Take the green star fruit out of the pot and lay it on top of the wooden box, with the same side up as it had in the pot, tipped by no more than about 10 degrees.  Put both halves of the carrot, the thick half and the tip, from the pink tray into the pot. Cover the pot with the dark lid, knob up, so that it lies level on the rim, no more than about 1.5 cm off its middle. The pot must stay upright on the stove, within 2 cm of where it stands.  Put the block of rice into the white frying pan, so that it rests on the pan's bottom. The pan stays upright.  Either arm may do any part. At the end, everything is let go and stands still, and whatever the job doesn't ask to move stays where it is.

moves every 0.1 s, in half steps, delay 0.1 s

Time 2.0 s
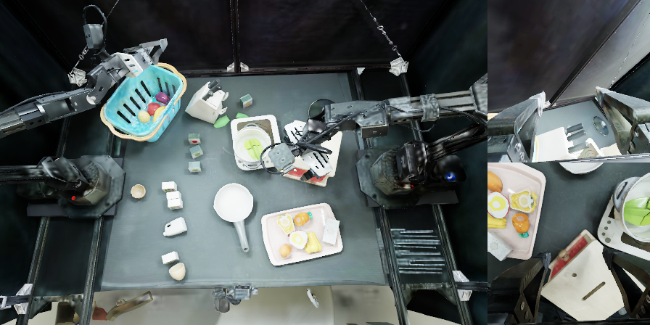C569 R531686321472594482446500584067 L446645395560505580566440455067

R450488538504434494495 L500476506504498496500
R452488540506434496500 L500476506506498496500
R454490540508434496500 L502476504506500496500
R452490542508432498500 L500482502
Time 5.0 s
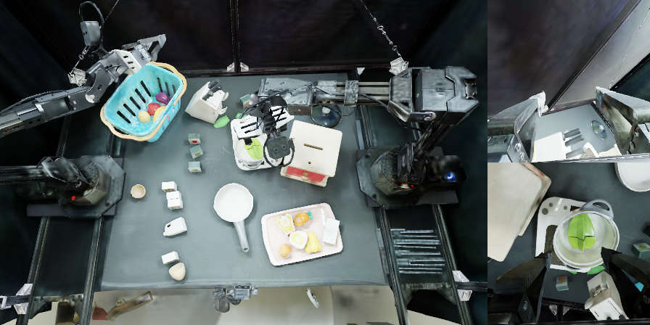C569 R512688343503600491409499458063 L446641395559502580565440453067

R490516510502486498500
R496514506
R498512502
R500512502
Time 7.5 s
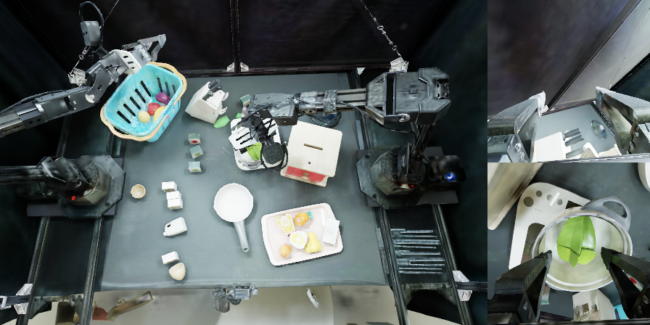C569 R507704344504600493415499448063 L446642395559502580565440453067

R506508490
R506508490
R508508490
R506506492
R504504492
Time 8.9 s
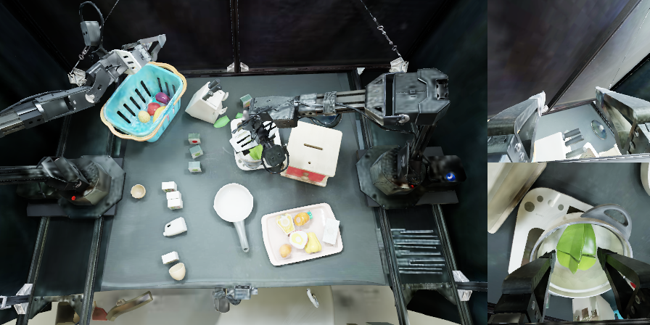C569 R508706343505600493415500447053 L446642395559502580565440453067

R500500500500500500460
R500470500
R500438500
R502394500
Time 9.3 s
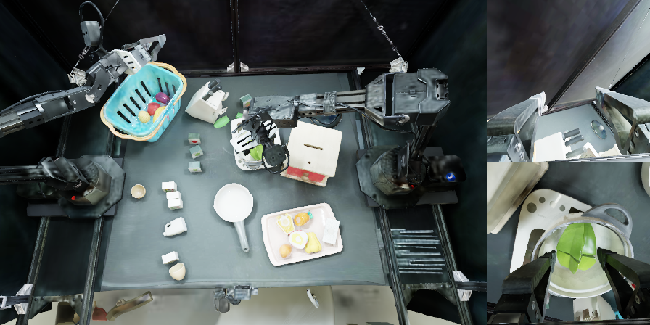C569 R509704343507599492415502447053 L446642395559502580565440453067

R502356502500502506490
R536370498502528506490
R570396497502554506490
R602438497502568504490
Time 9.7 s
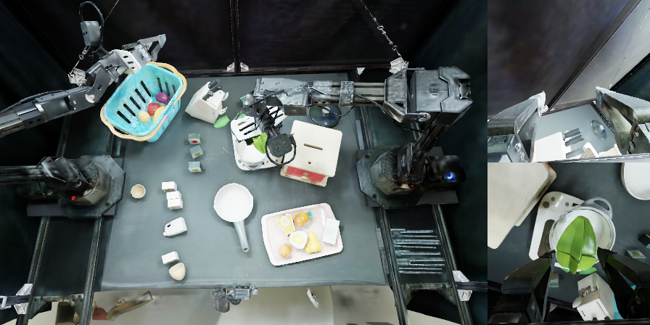C569 R513685342506599492411501455053 L446641395559502580565440453067

R620470496502570502490
R620488498500566502490
R616496498500562502490
R600500499500556502490
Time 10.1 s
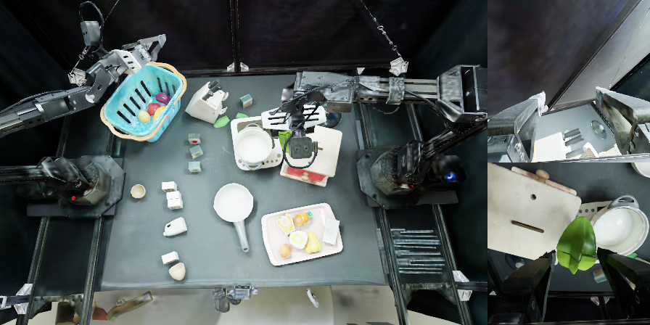C569 R533679340501600491400501496053 L446642395559502580565440453067

R588502498500550502490
R570512501500542502490
R558522501500534502490
R534532502500522500490
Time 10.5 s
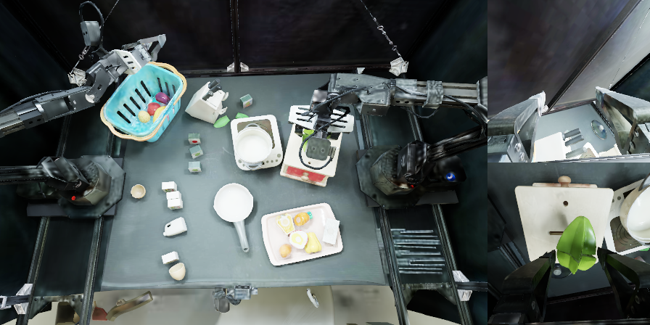C569 R547680339498600491403500524053 L446641395559502580565440453067

R514540503500510500490
R504534504
R502526504
R500516506
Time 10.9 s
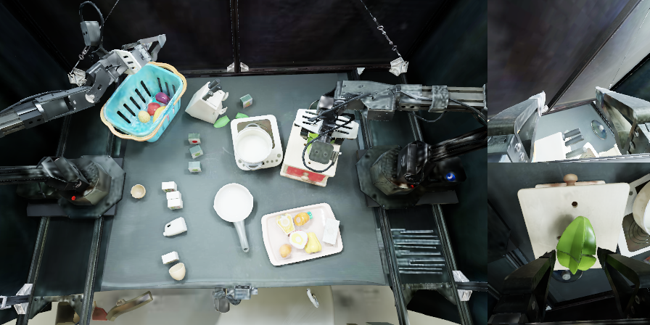C569 R550685339497600492404499529053 L446641395559502580565440453067

R498510504
R500508506
R500508504
R500508504
R500508504
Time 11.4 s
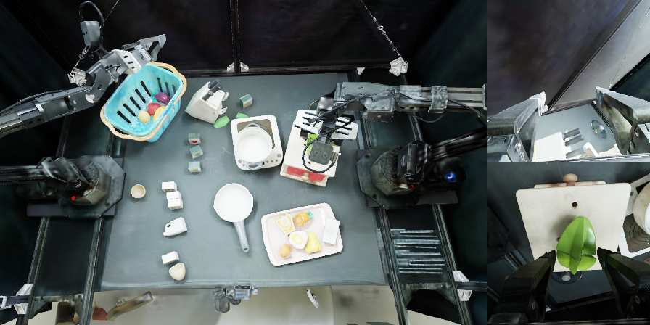C569 R550686339497600492404499529053 L446641395559502580565440453067

R500504504
R500502504
hold
hold
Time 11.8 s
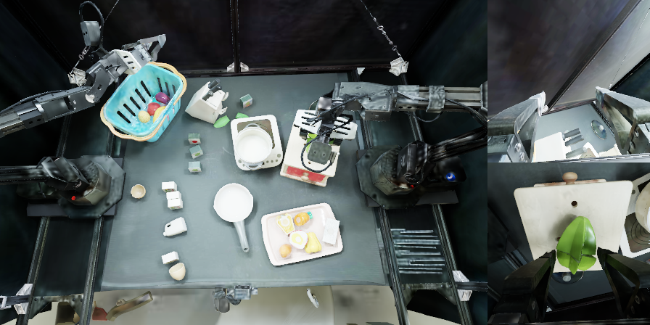C569 R550687340497600492405500530053 L446641395559502580565440453067

hold
hold
R500500498500502500516
R498498500500502500516
R500498500500500500513
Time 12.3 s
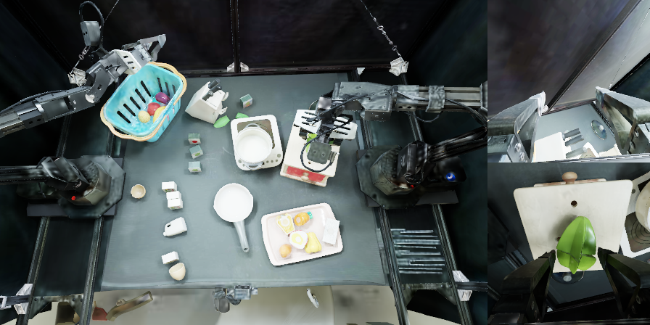C569 R550687340497600492405500531060 L446641395559502580565440453067

hold
R498466500
R498438500
R492420464500510502500
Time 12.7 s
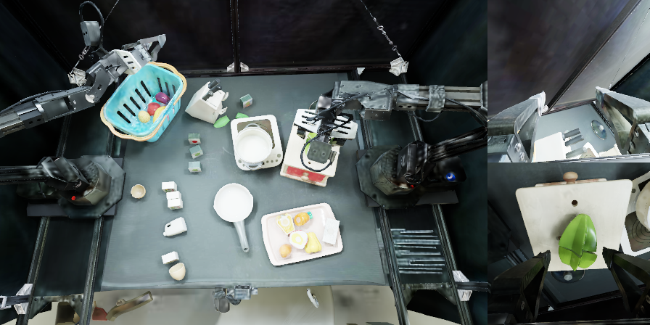C569 R551685339498600491405501531067 L446641395559502580565440453067

R489416427500520502500
R483460389500528504495
R482504373500532502495
R482550375500536502494
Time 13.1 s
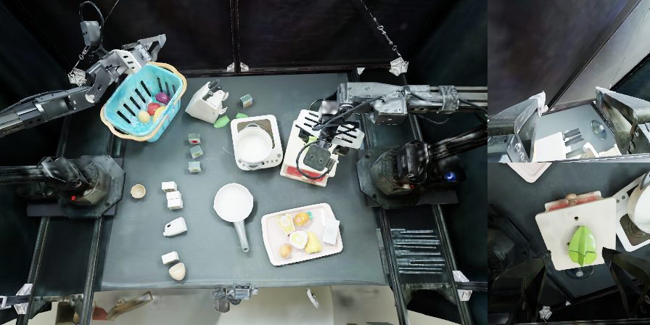C569 R549675327497600492412501548064 L446641395559502580565440453067

R488580383500534500500
R489592391500534500495
R489594393500534500500
R490584405500530500495
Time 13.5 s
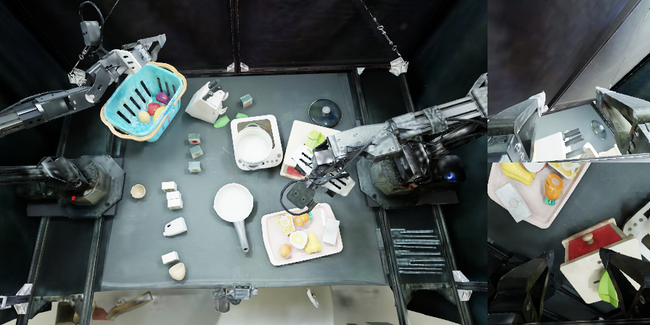C569 R546688307494600493427501569058 L446641395559502580565440453067

R492574416500526500500
R495554438500518502500
R498540456502512500500
R501522476
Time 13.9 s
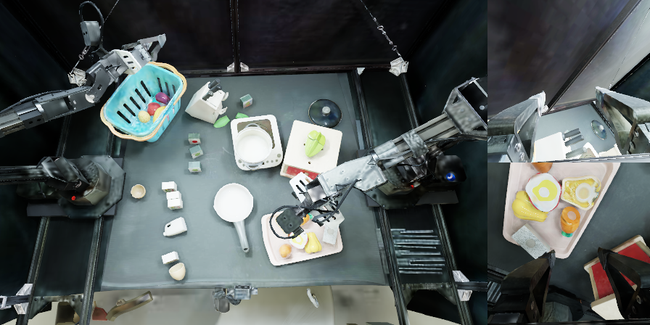C569 R544700294494600494440501580054 L446641395559502580565440453067

R500508490
R500502494
R500500494
R498498494
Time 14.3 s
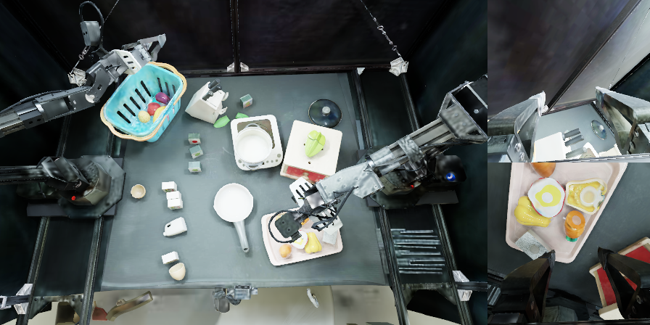C569 R544702292494600495442501581054 L446641395559502580565440453067

R498496496
hold
hold
R498498496
hold
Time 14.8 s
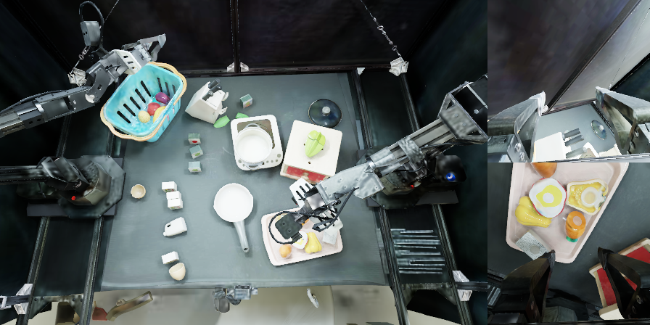C569 R544702292494600495441501581054 L446641395559502580565440453067

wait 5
R494508498500514502500
R488516495500528502500
R484530495500538500500
R484540497500540498500
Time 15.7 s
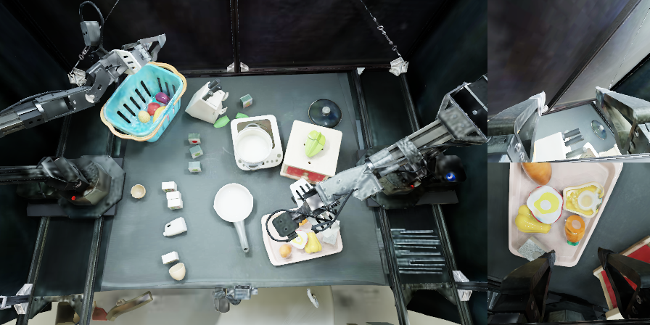C569 R543704291492600495451500587054 L446641395559502580565440453067

R488550499500526498500
R492556502500512500500
R500552506
R508548508
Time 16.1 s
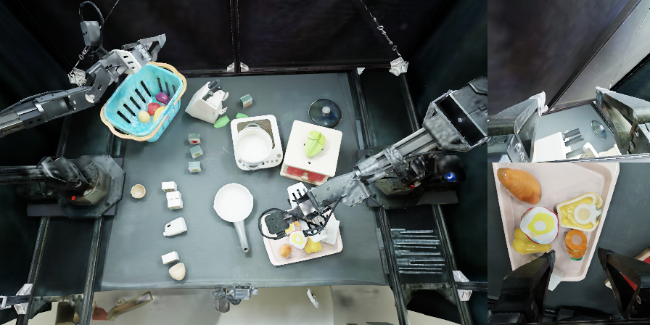C569 R540712290490599496463500593054 L446641395559502580565440453067

R508536508
R508528508
R508518510
R510512510
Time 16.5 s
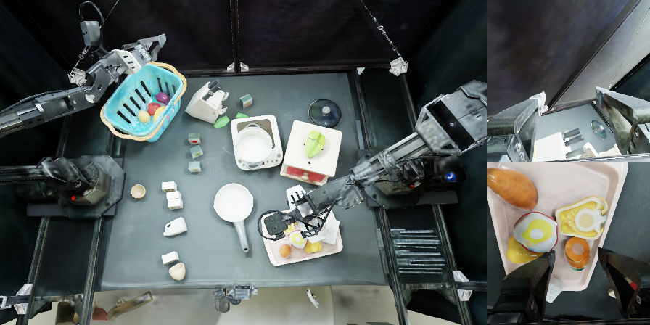C569 R540716290490599496464500593054 L446641395559502580565440453067

R510510510
R510510510
R510508510
R510508510
R508508508
